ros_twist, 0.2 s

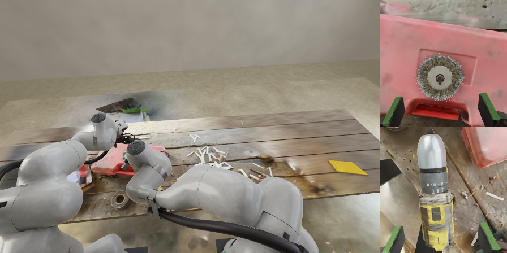R 326 119 268, 6 5 -100, 87 -50 3, 85. L 607 324 215, 21 0 -98, 2 -100 0, 86. Camera -40 -69 1083, 67 -5 -74, -8 -100 -1

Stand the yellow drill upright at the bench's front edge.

right_twist: {linear: {x: -0.001, y: 0.001, z: 0.072}, angular: {x: -0.02, y: -0.02, z: 0.00}}
right_gripper: {position: 0.086}
left_twist: {linear: {x: 0.000, y: 0.000, z: 0.000}, angular: {x: 0.00, y: 0.00, z: 0.00}}
left_gripper: {position: 0.086}
